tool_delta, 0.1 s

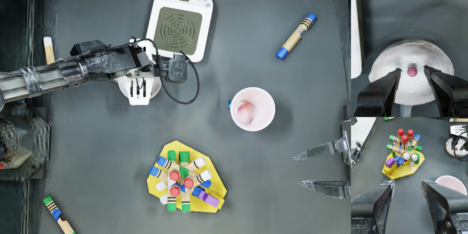R 193 605 -54, -84 53 -14, -17 -1 99, 37. L -133 842 155, 1 100 1, 0 1 -100, 32. Camera 863, -5 100 7, 100 6 0

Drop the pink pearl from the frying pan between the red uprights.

R500500500500500500501 L498500502500499500500
